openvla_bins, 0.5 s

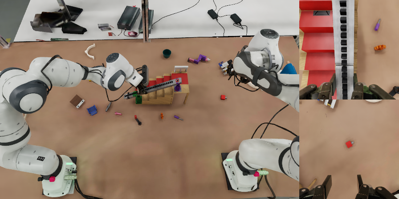R 470 -106 1074, 1 45 89, 80 53 -27, 51. L -26 -58 1209, 44 42 80, 0 88 -47, 33. Camera 1206, -1 -44 -90

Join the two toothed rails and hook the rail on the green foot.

128 128 128 128 128 128 148 131 130 132 128 128 128 1
